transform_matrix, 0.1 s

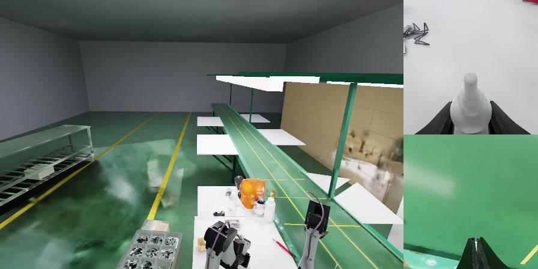R 282 -508 41, 0 1 -100, -97 -23 0, 1. L 266 -59 32, 57 -62 -54, -73 -68 0, 28. Camera -575 336 1035, 95 -15 -28, -16 -99 0
right matrix: 0.228 -0.974 -0.001 0.282 -0.974 -0.228 0.010 -0.508 -0.010 -0.002 -1.000 0.041; gripper: 0.001
left matrix: 0.364 -0.735 0.572 0.266 -0.394 -0.678 -0.620 -0.059 0.844 0.000 -0.536 0.032; gripper: 0.028

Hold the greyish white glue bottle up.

right matrix: 0.228 -0.974 -0.001 0.282 -0.974 -0.228 0.012 -0.508 -0.012 -0.002 -1.000 0.041; gripper: 0.000
left matrix: 0.384 -0.735 0.559 0.266 -0.423 -0.678 -0.601 -0.059 0.821 -0.005 -0.571 0.017; gripper: 0.012
